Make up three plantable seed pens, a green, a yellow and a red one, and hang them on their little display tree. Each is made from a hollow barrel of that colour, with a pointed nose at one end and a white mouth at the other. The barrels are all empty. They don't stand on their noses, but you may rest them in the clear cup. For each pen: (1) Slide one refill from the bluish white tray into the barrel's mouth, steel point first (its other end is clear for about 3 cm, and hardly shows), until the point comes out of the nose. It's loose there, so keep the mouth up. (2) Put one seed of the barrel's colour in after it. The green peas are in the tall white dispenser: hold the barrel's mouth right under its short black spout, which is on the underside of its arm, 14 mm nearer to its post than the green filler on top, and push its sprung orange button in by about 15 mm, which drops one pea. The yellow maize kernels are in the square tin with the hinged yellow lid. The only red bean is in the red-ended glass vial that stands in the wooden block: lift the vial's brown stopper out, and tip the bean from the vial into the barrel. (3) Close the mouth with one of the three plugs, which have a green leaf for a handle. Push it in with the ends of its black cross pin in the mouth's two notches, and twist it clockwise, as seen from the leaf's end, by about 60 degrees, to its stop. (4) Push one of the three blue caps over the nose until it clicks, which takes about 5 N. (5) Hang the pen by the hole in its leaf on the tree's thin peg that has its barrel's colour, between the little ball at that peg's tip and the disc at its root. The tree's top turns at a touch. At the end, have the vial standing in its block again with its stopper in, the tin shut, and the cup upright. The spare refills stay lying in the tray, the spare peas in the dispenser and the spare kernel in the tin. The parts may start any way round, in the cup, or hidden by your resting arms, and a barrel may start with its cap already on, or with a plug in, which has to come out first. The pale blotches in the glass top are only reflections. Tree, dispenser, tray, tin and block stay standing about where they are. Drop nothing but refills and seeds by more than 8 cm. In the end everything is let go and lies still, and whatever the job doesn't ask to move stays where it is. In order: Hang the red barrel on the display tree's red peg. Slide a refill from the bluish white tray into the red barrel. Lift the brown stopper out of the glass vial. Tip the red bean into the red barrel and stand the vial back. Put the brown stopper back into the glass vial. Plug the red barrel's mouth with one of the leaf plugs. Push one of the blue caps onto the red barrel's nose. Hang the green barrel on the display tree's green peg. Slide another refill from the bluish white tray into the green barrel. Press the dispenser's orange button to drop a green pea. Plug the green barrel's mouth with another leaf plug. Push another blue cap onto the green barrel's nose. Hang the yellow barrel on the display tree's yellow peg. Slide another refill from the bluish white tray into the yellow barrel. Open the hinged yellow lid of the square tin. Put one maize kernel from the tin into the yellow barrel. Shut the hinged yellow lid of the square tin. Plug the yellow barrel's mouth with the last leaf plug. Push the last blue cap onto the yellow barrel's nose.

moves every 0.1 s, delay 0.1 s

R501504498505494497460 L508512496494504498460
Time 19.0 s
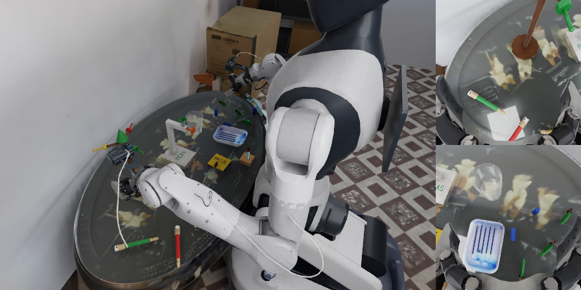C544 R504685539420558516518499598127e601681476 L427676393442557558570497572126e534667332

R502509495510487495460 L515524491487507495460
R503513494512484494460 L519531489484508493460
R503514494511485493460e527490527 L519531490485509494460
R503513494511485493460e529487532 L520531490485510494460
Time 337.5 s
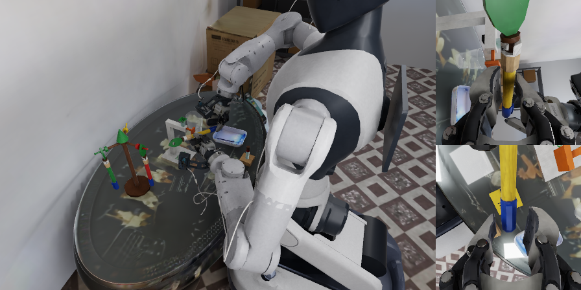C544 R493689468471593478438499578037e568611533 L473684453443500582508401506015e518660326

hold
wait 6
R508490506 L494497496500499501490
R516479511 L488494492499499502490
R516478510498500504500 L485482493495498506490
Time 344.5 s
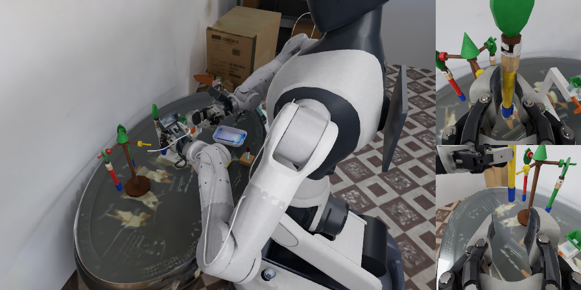C544 R474669452418509443443499582039e583633533 L445663434424505565564493576015e505646316

L503529494499498499490
L504532494
L506542493
L504529494e517512502
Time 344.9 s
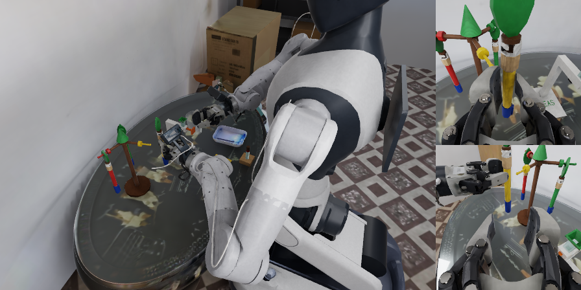C544 R474669452418509443443499582039e583633533 L446674431423505563563493577015e509650317

L500529496e517514505
L496532497
L496536496
L498527497499498499490
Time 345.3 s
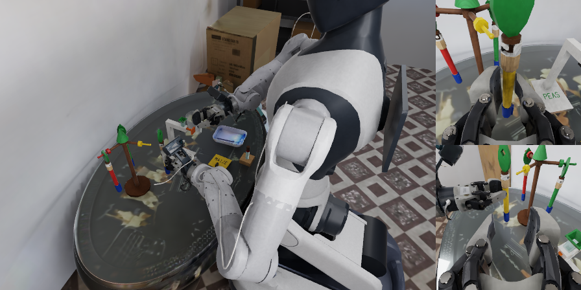C544 R474669452418509443443499582039e583633533 L446686430423505563563493577015e514654319

L495521500
L493516502
L491514501
L492511501
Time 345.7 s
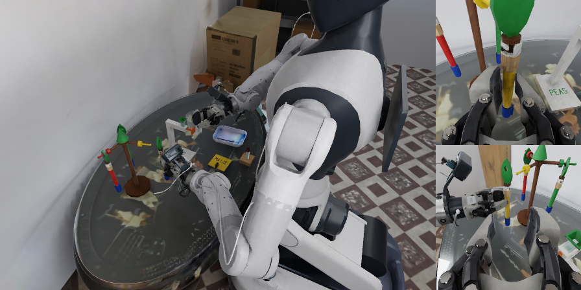C544 R474669452418509443443499582039e583633533 L444694430422506562562493578015e516657322

L494509501
L495507502
L495506502
L495506501
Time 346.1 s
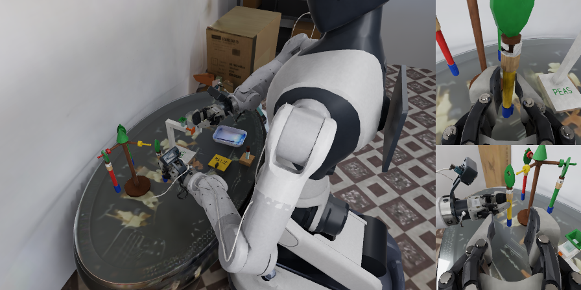C544 R474669452418509443443499582039e583633533 L442697430422507562562493578015e515658324

L495506501
L496505501
L498502501
hold
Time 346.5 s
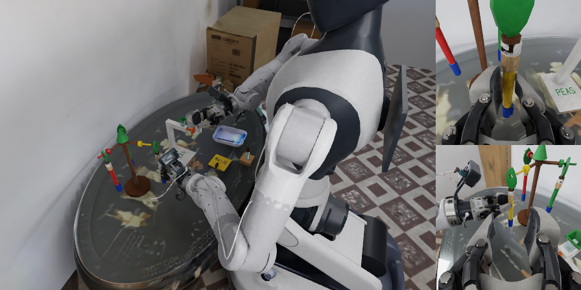C544 R474669452418509443443499582039e583633533 L440699430422507562562493578015e515659325

hold
hold
hold
hold
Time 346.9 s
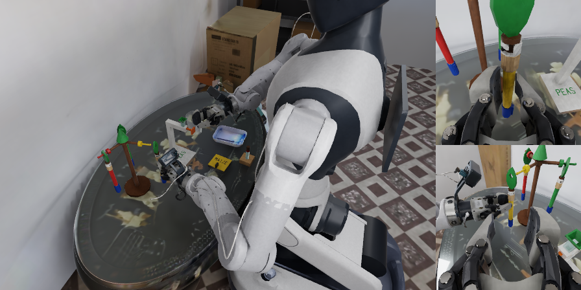C544 R474669452418509443443499582039e583633533 L440699430422507562562493578015e515659326

hold
hold
hold
hold
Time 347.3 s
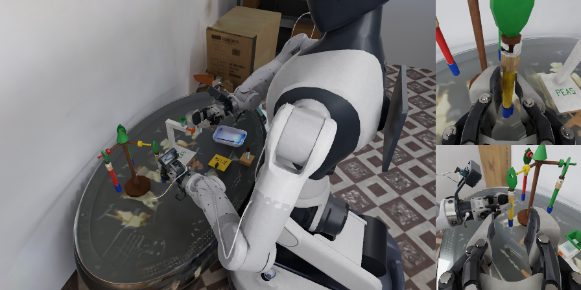C544 R474669452418509443443499582039e583633533 L440699430422507562562493578015e515659326

hold
hold
hold
hold
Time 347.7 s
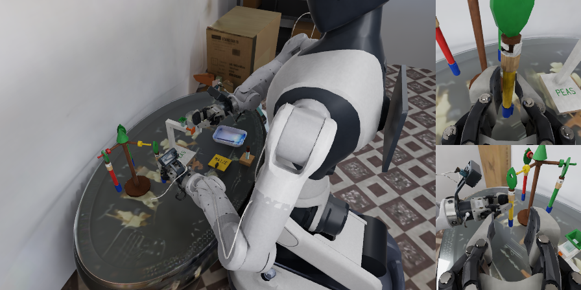C544 R474669452418509443443499582039e583633533 L440699430422507562562493578015e515659326

hold
hold
hold
hold
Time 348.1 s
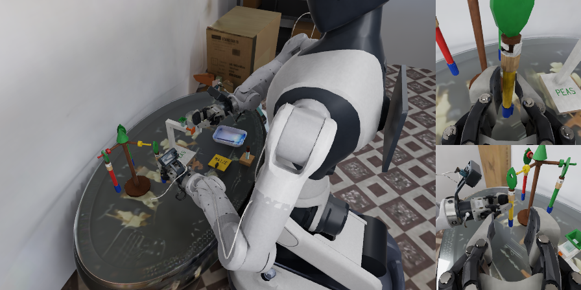C544 R474669452418509443443499582039e583633533 L440699430422507562562493578015e515659326

hold
hold
hold
hold
hold
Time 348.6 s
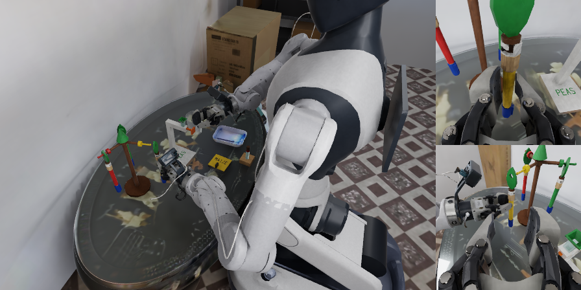C544 R474669452418509443443499582039e583633533 L440699430422507562562493578015e515659326

hold
hold
hold
hold
hold
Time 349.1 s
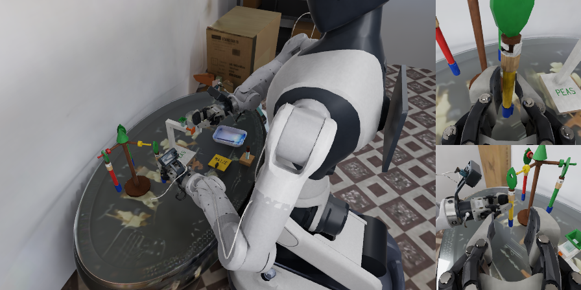C544 R474669452418509443443499582039e583633533 L440699430422507562562493578015e515659326

hold
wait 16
L495501502
L491501504
L493500503
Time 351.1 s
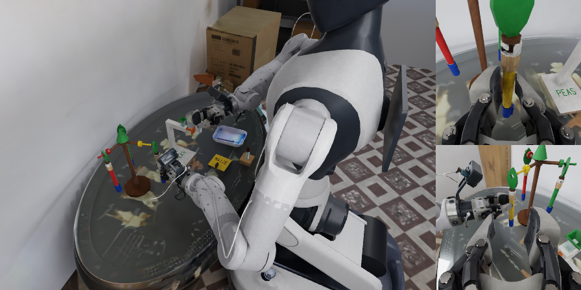C544 R474669452418509443443499582039e583633533 L439699431422507562562493578015e515659326

L497500501
L496501500
L493500501
L491500501
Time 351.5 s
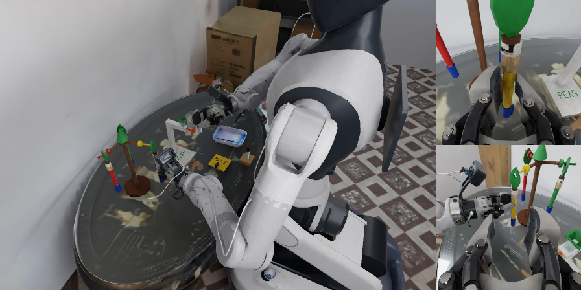C544 R474669452418509443443499582039e583633533 L437699431422507562562493578015e514659327

L490499501
L490500501
L491499501
L493500501
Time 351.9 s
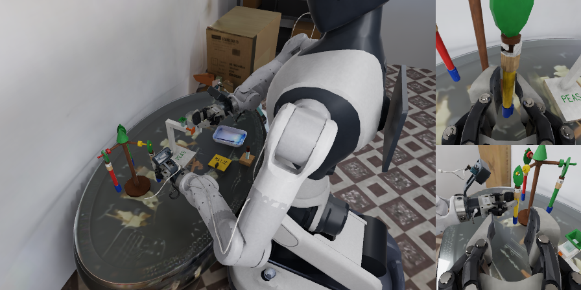C544 R474669452418509443443499582039e583633533 L434699432422507562562493578015e512660329

L493500500
L492500500
L491500501
L494500501
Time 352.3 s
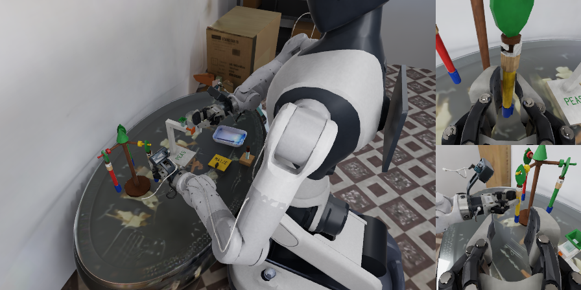C544 R474669452418509443443499582039e583633533 L431700432422507562562493578015e511660330

L497500500
hold
hold
hold
L499499500500500500526
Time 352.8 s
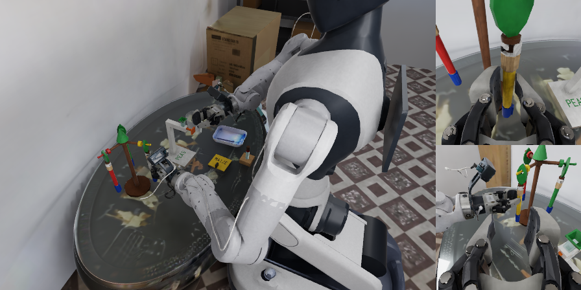C544 R474669452418509443443499582039e583633533 L430700432422507562562493578015e511660330

L500499500500500500526
L500500500500500500521
L500500500500500500505
hold
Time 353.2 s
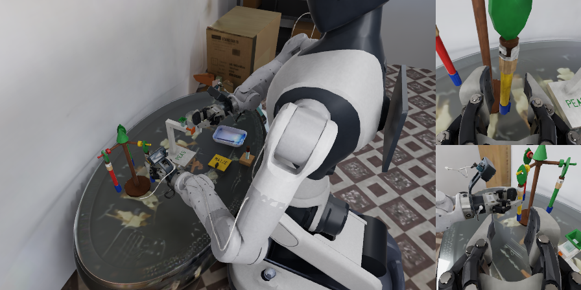C544 R474669452418509443443499582039e583633533 L430699432422507562562493578039e511660330

hold
hold
hold
hold
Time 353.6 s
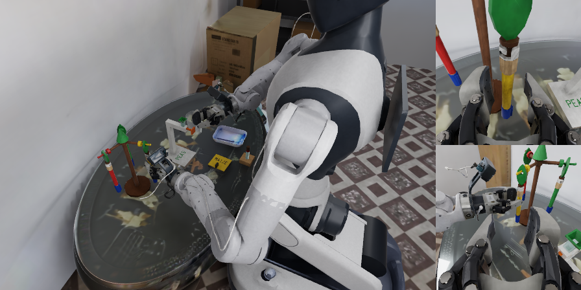C544 R474669452418509443443499582039e583633533 L430699432422507562562493578039e511660330

hold
hold
hold
hold
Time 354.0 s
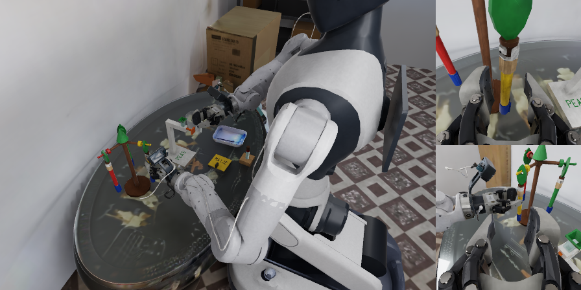C544 R474669452418509443443499582039e583633533 L430699432422507562562493578039e511660330

hold
L513499491
L525499483
L532500478
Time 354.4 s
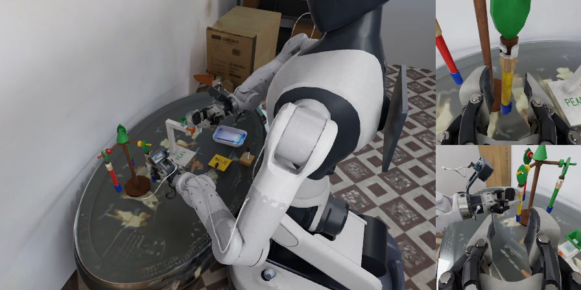C544 R474669452418509443443499582039e583633533 L433699430422506562562493579039e512659328

L522500486
L522499486
L527497483
L531500480
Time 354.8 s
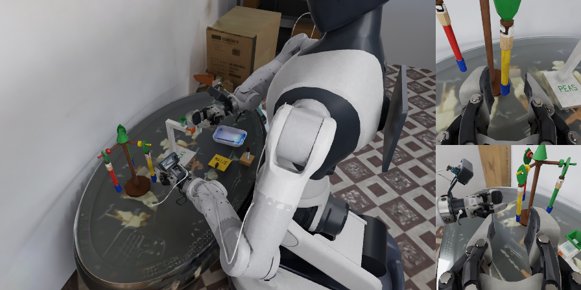C544 R474669452418509443443499582039e583633533 L443698424422506562561493579039e517657321

L523500486
L519500488e513496488
L518499489e513496489
L516500489
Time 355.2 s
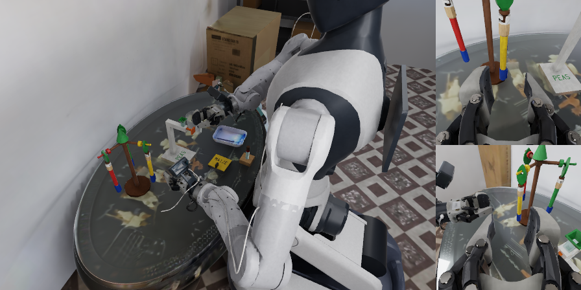C544 R474669452418509443443499582039e583633533 L451698418422507562562493578039e521654315

L513499491
L510499493
L509499494
L507499495
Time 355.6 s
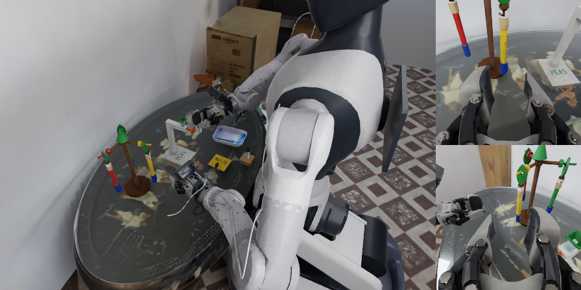C544 R474669452418509443443499582039e583633533 L456698415422507562562492578039e524652312

L507499496
L507499496
L507499495
L505499496
